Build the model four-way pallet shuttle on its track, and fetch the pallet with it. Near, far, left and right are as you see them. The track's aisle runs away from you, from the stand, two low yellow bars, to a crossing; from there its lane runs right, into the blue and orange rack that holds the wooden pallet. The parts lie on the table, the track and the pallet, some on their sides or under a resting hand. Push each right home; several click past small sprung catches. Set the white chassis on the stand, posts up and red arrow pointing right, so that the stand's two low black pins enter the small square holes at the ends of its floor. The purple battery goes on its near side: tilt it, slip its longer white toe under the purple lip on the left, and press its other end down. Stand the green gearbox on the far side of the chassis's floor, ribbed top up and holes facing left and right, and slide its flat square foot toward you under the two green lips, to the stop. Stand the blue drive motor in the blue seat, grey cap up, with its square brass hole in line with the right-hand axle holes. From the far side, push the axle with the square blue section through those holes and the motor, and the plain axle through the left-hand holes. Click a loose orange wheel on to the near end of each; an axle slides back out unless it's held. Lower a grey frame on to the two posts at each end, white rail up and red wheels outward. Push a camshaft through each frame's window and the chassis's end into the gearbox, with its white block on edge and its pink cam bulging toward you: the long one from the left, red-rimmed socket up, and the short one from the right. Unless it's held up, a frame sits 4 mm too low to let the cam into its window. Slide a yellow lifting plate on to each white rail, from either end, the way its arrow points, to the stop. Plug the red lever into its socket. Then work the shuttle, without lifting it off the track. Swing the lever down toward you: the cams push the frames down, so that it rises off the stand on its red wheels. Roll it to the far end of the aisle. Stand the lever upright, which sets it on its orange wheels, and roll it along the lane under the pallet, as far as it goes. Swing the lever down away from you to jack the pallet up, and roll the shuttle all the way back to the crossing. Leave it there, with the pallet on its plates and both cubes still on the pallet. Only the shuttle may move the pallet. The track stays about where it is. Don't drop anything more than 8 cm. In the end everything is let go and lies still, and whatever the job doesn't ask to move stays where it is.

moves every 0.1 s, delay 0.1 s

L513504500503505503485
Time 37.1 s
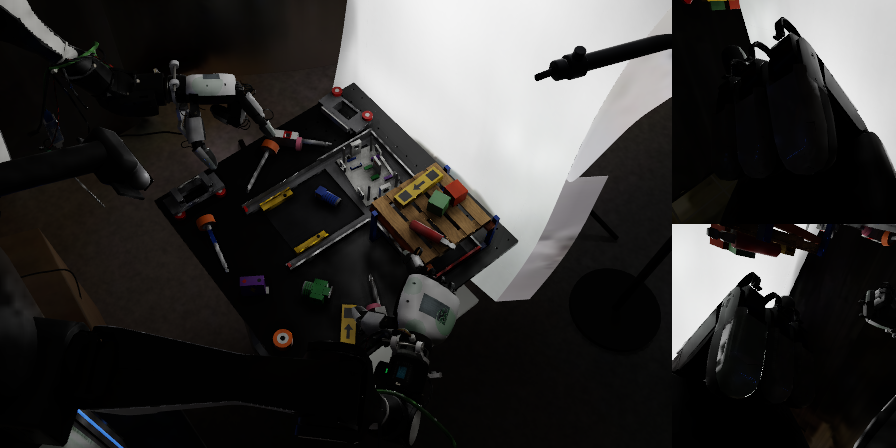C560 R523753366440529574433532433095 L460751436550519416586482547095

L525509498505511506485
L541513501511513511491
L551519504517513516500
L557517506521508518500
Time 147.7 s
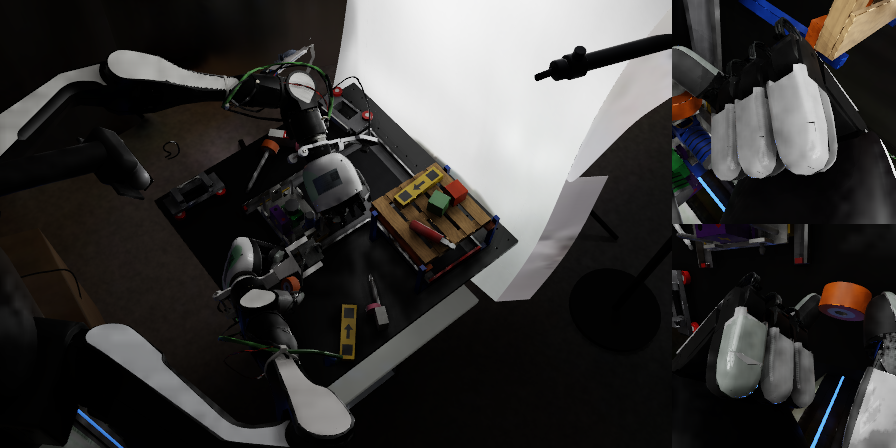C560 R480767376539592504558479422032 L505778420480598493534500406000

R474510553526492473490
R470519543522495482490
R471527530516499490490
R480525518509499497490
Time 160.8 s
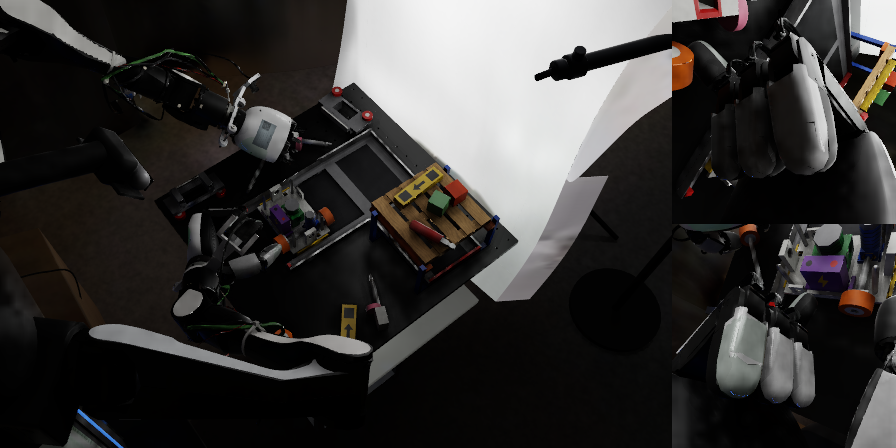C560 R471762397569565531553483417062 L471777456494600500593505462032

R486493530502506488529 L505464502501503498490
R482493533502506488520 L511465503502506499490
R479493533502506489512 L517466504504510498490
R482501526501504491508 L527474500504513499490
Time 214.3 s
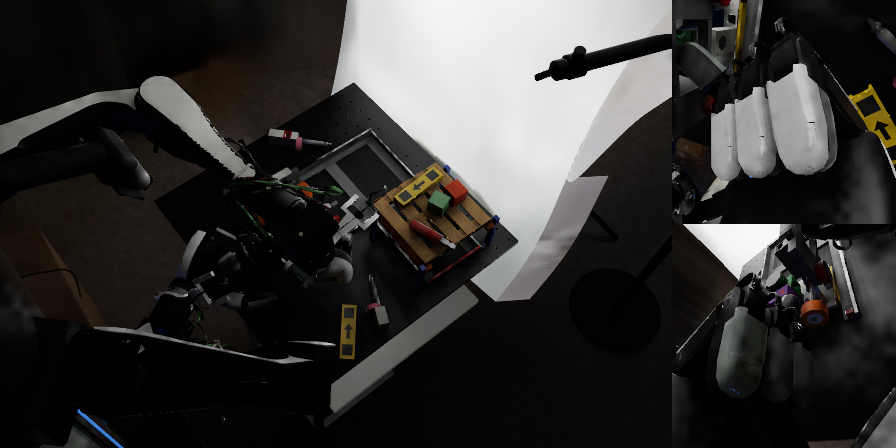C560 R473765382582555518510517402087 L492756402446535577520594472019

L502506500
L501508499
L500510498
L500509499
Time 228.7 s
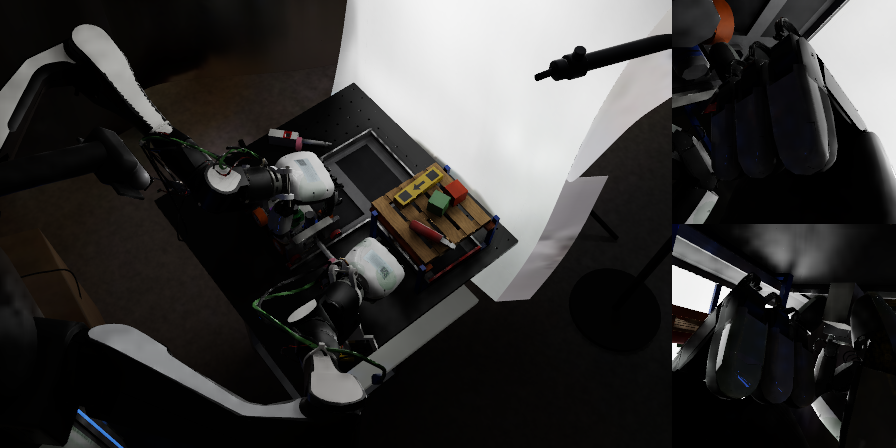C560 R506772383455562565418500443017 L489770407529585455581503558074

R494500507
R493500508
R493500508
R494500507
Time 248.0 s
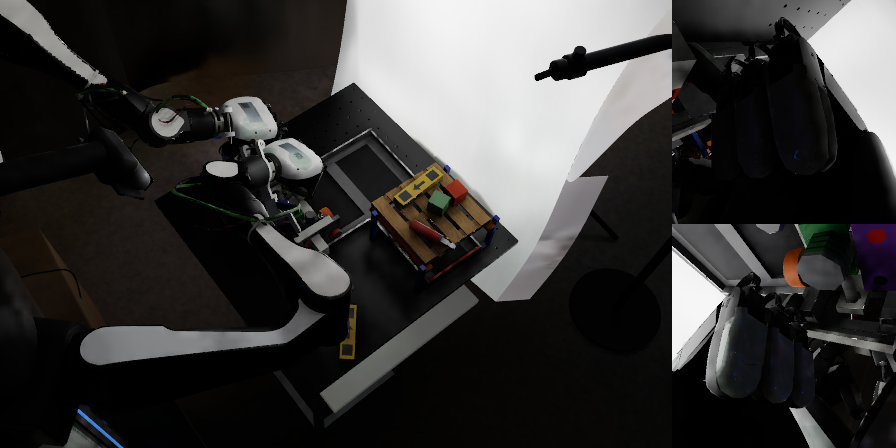C560 R477768423466585541419497441073 L465773440534582454581499558017

R501502500 L503500496
R501502501 L502500497
R500502501 L502500498
R499501500 L502500498
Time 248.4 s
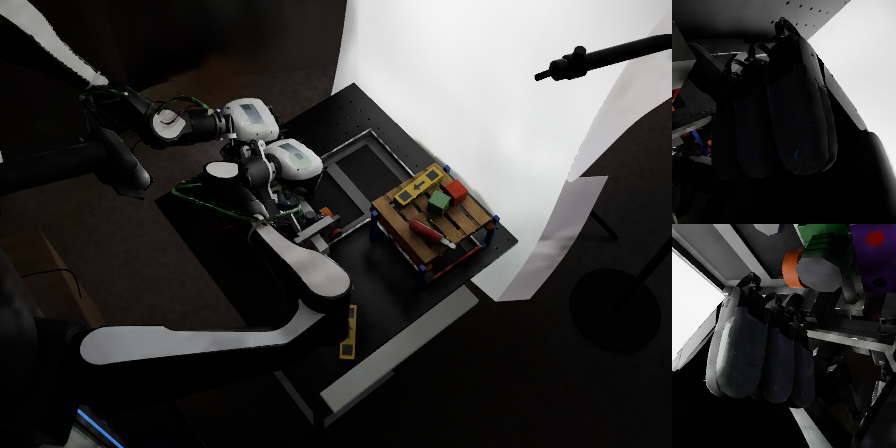C560 R477768423466585541419496441073 L465773440534582454581499558017

R499501500 L502500498
R499501501 L502500498
R499502500 L501500498
R500502500 L501500498
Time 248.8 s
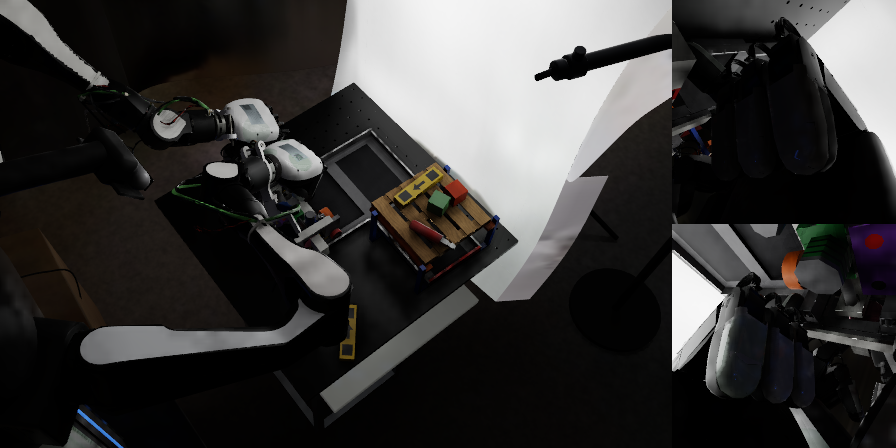C560 R477768423467585541419497442073 L465773440534582454581499558017

R499500500 L502500498
R499497500 L502499496
R500496499 L502499496
R500496499 L503500495
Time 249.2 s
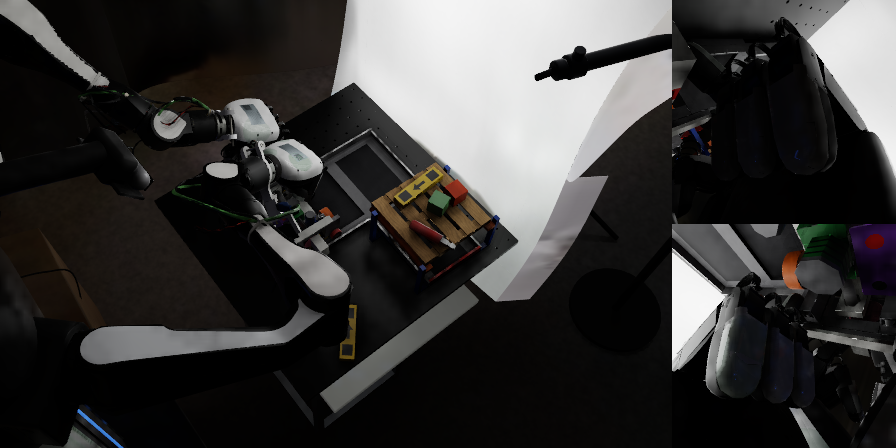C560 R477768423467585541419497442073 L466773440534582454581499558017

R501497500 L503500494
R500498500 L504500494
L503500495
R501500500 L502500495
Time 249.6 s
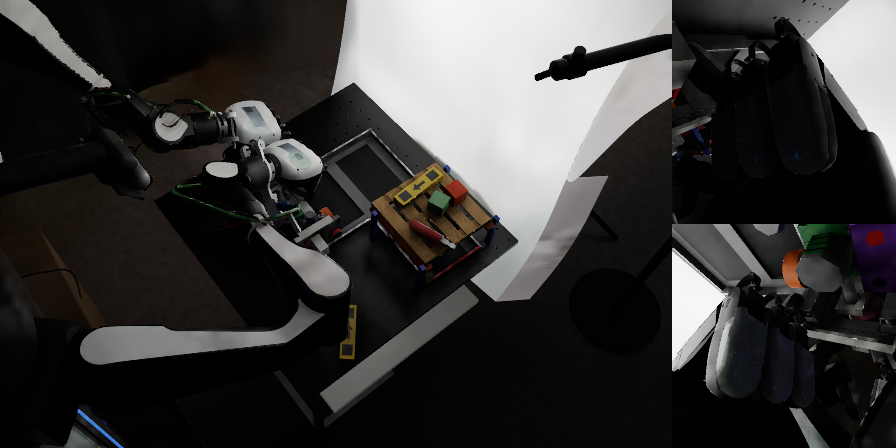C560 R477768423467585541419497442073 L467773438534582454582499558017

L501500497
L501500497
L501500498
L501500497
L501500497
L501500498
L501500498
L501500498
R500500500500501499523 L499500501
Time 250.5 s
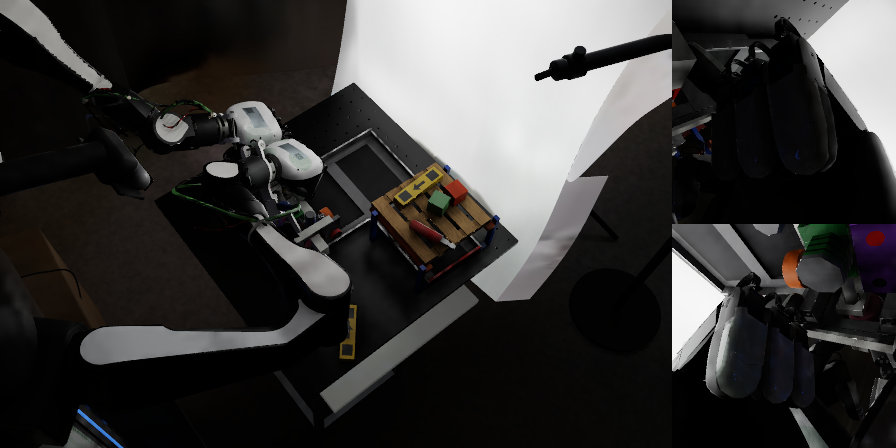C560 R477768423466585541419496441073 L467773438534582454581499558017

R500500500500500499523 L498500504
R499500500500500500514 L497501506
R499500500500500500510 L496501509501500500490
R499500500500500500507 L496500508
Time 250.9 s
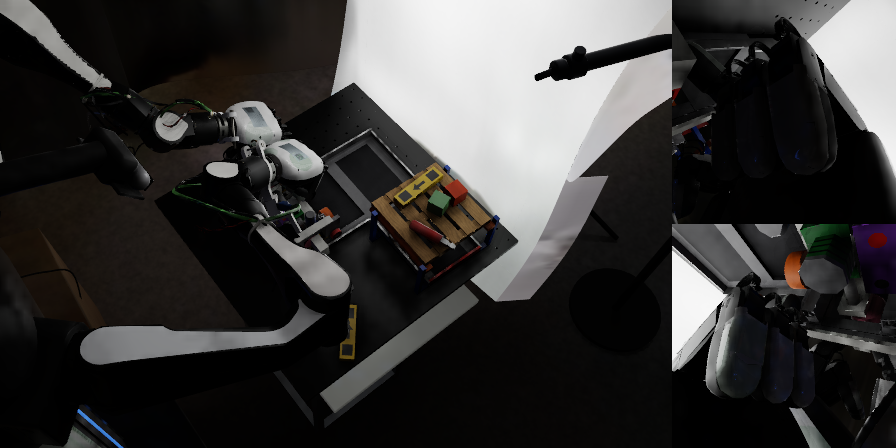C560 R477768422467585542419497442084 L467773438534581453582499557017

R499500500500500500505 L496500507502499501526
L496500507502499501526
L496500507502499501517
L495501509503499501512
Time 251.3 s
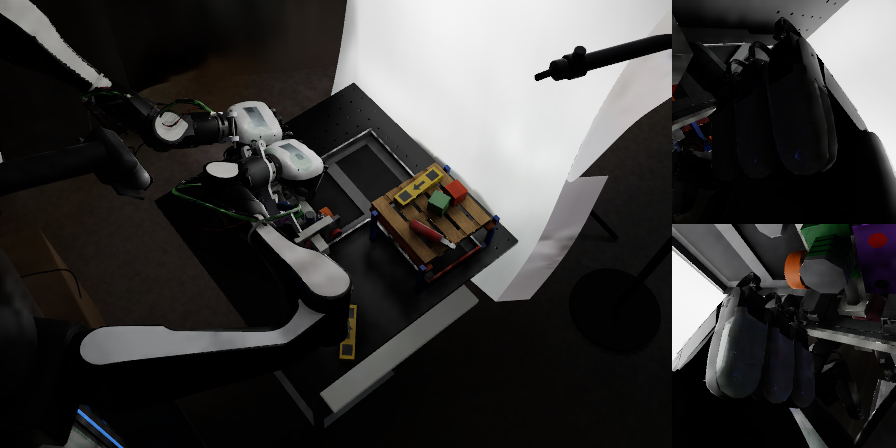C560 R477768422467585542419497442085 L467773437534581452582499557028

L494501510503499501508
L495501508502499501506
L497501505501499501505
L499500504
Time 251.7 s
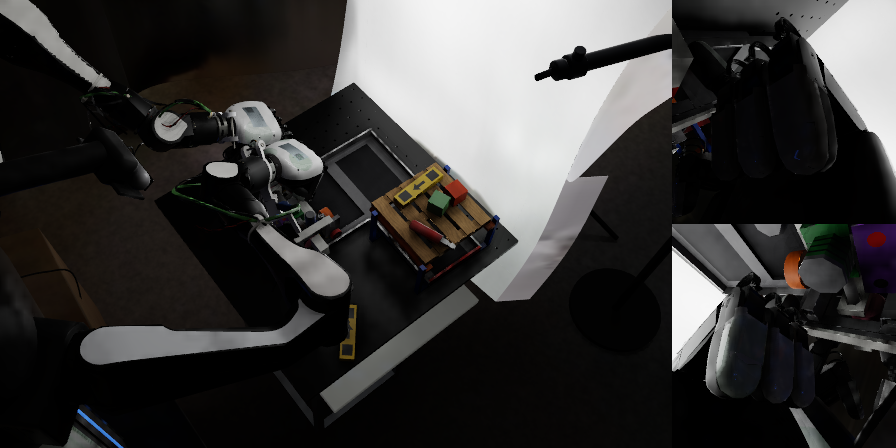C560 R477768422467585542419497442085 L467773438534582453582498556031

L499500502
hold
hold
hold
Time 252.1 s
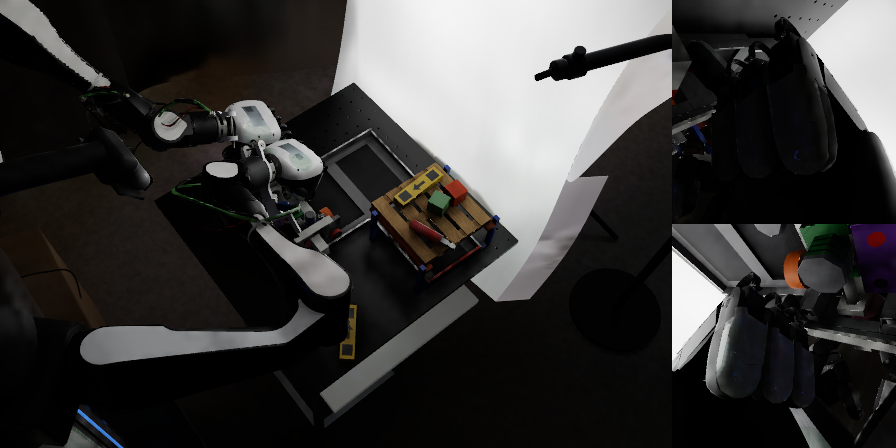C560 R477768422467585542419497442085 L466773439534582453582498557032

hold
R501490499 L499493499
R502479499 L498487499499500500500
R504468497500503503473 L497478503
R508464493500506505473 L494474507
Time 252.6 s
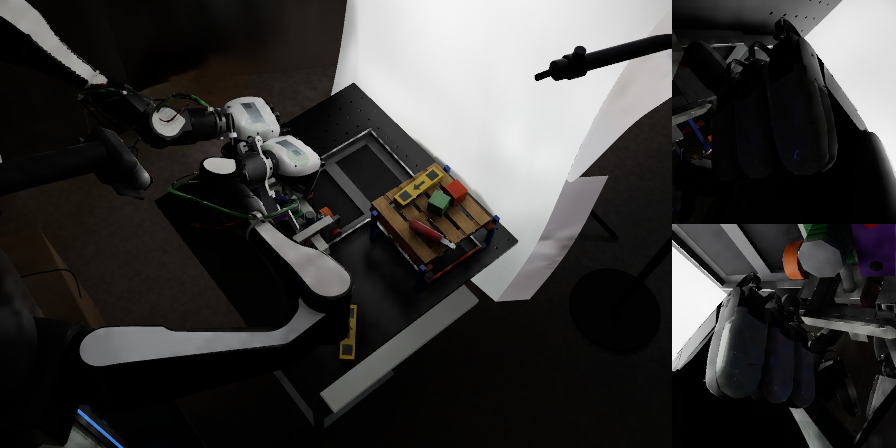C560 R476762422466585541419495442082 L466769439533582453583499557032

R512470484500512511480 L494476508
R515478477499517517492 L494480508
R519485472498522522500 L497489504
R520488470497525523500 L499495500
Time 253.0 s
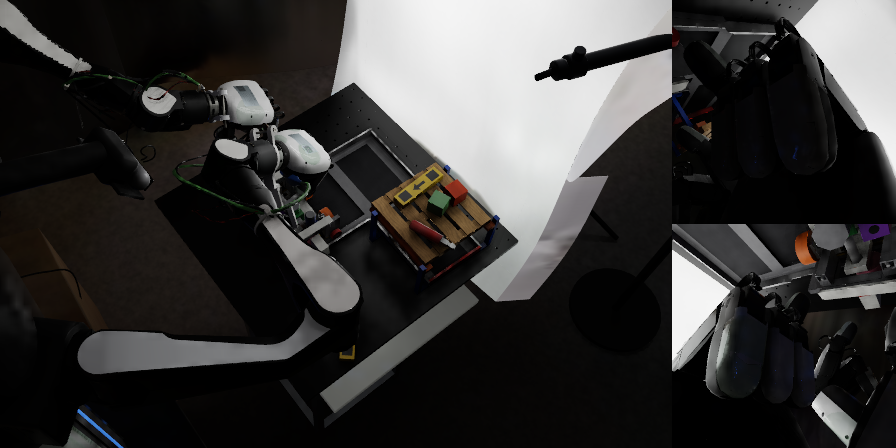C560 R478753415457577547413477458063 L464762442534582454582499557032

R522492470497526523500
R521495471496526523500
R521498471496526523500
R520499472496527523500
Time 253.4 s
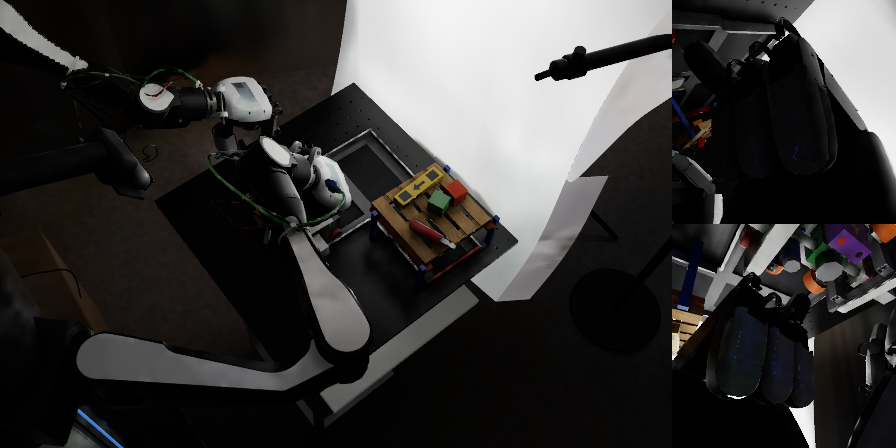C560 R483751405451564559416447488063 L463761443534582454582499558032

R520499472495527522500
R519499472495527522500
R518500472495527522500
R518501471495527522500
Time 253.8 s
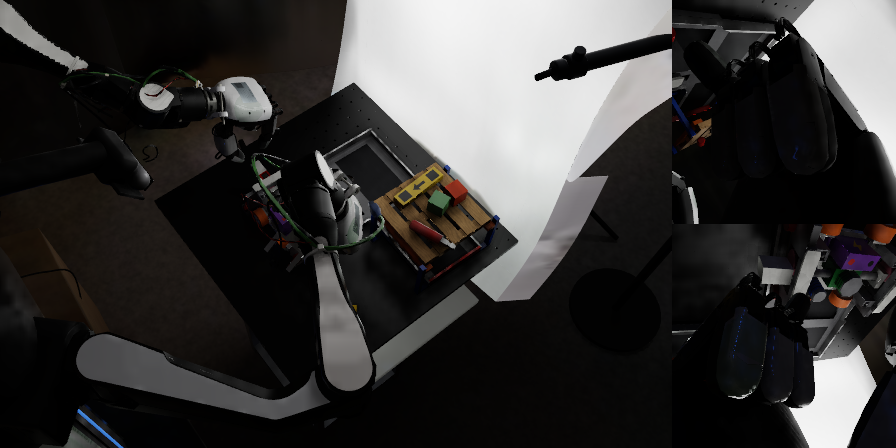C560 R488750395455554571437425517063 L463761442534582454582499558032

R518501472495527522500
R518502471494528522500
R518501471494528522500
R517501471494527521500
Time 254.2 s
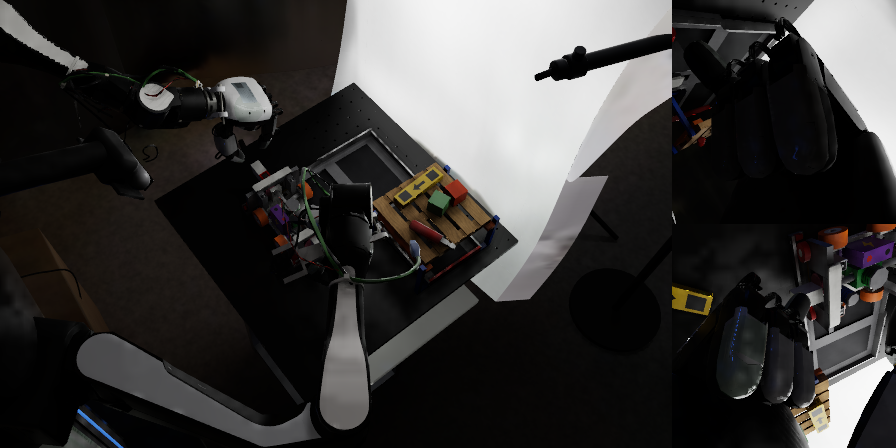C560 R492751386467548581472413540063 L463761442534582454582499558032

R517500471493527521500
R517500471493527521500
R517500471493528521500
R518501471492528520500
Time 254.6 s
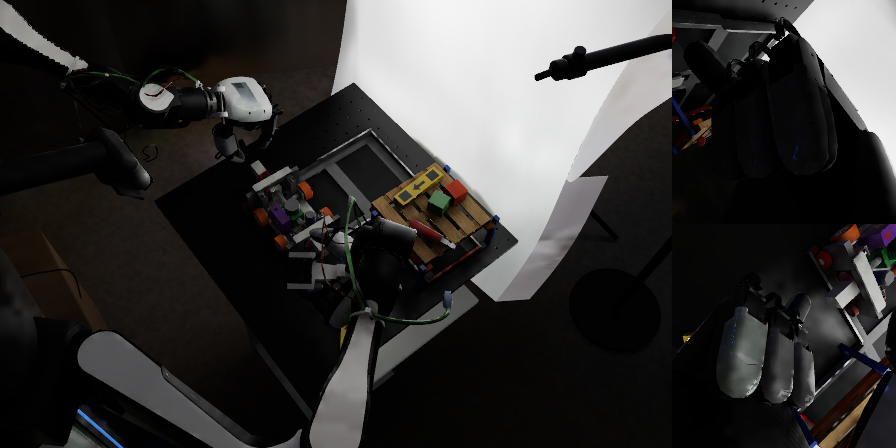C560 R496751376482548586513414550063 L463761442534582454582499558032

R518500469491527520500
R518500469491527520500
R518500469490527519500
R518500469489527519500
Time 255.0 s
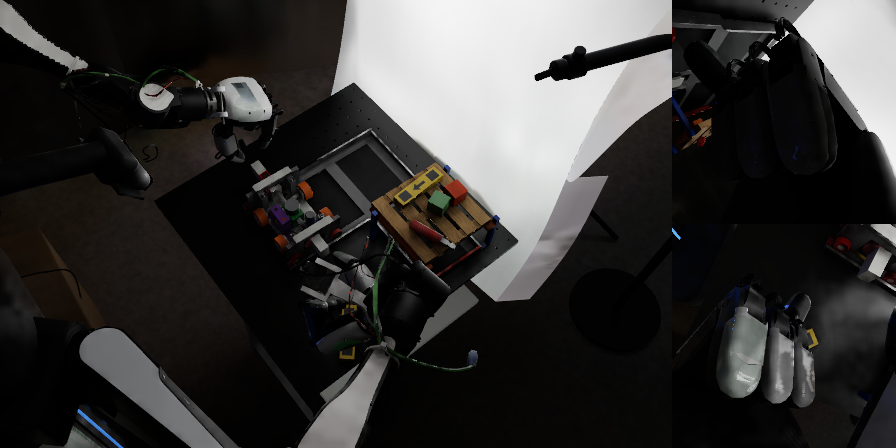C560 R501751366498556583553430548063 L463761442534582454582499558032

R517503471488526518500
R516506473486526518500
R513515477484524518500
R510521481483522519500
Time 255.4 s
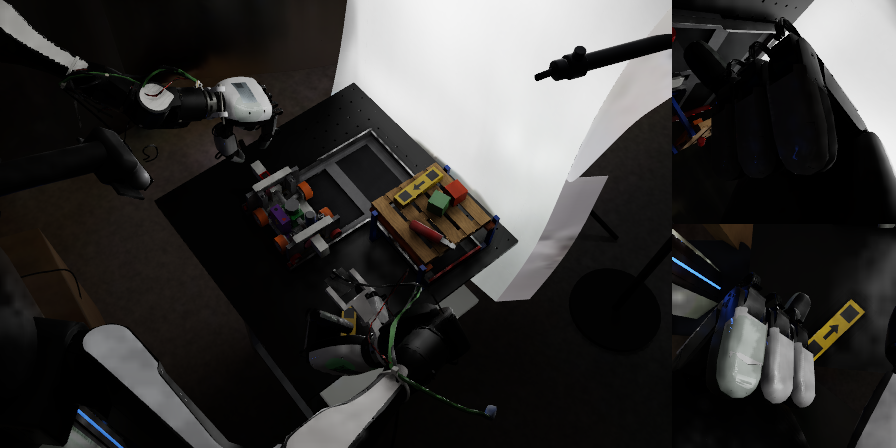C560 R505754356508571570582456535063 L463761442534582454582499558032

R509527483482521518500
R507529486482521518500
R507530486483522518500
R507530486484523517500
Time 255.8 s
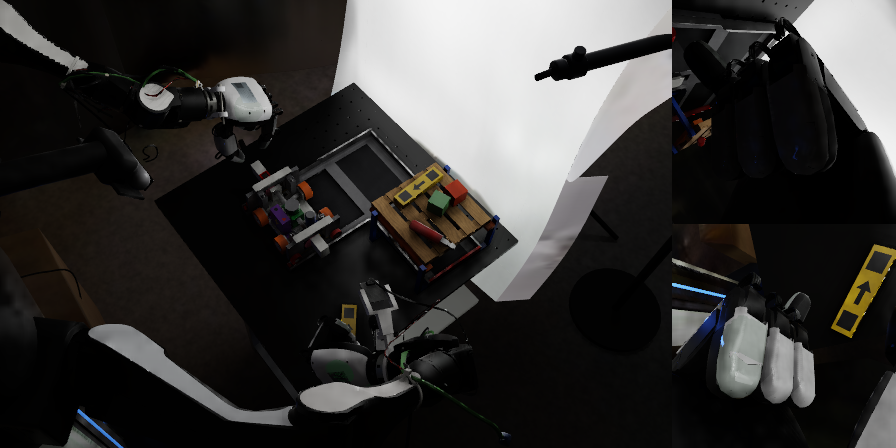C560 R509764350506587549598485515063 L463761442534582454582499558032

R506527487487519514500
R505523489490515511500
R503513494494509506500
R501505498498503502500
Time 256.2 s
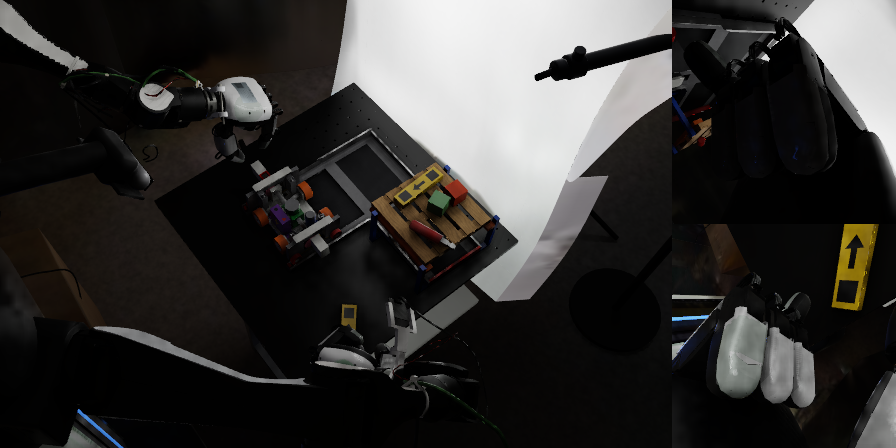C560 R510772345501594534600501495063 L463761442534582454582499558032

hold
hold
hold
R497499505506500499479
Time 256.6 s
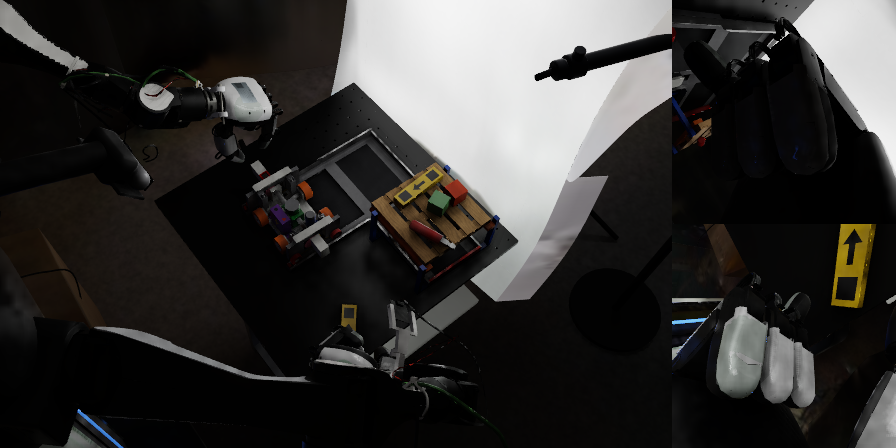C560 R510772346500594534600502495063 L463761442534582454582499558032

R491498509513500499479
R492506508512501499485
R494514505508501500495
R497518502504501500500
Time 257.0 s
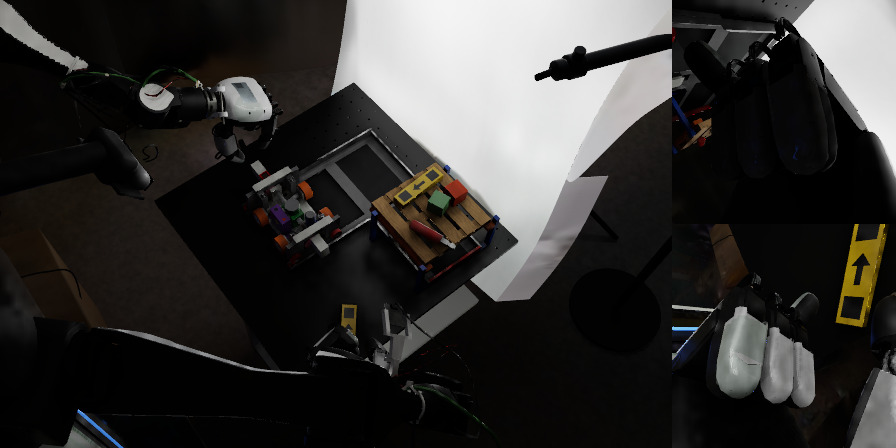C560 R508773349502587550600500495043 L463761442534582454582499558032

R498517500
R499514500
R499511501
R500510500
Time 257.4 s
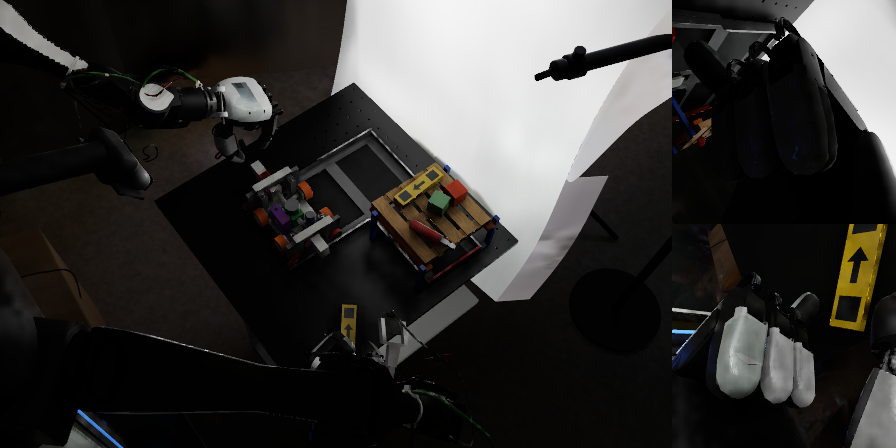C560 R507778349502586551600501494043 L463761442534582454582499558032

R500509500
R500509500
R500507500500500500460
R500506499500500500460
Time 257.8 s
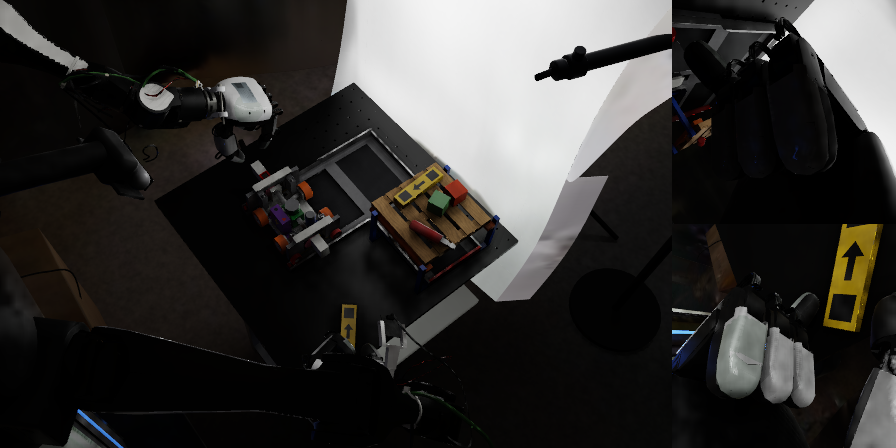C560 R507781349502586551600501494028 L463761442534582454582499558032

R500503500500500500475
R500502500499500500482
R500502500499500500482
R501502500499500500482
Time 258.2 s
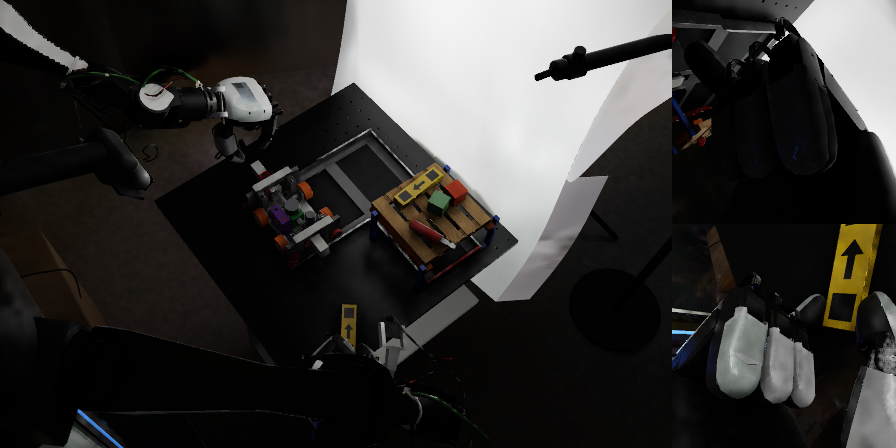C560 R507781349502586551600501494024 L463761442534582454582499558032

R501502499
R500502499
hold
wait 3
R500490501 L496497504498501503540
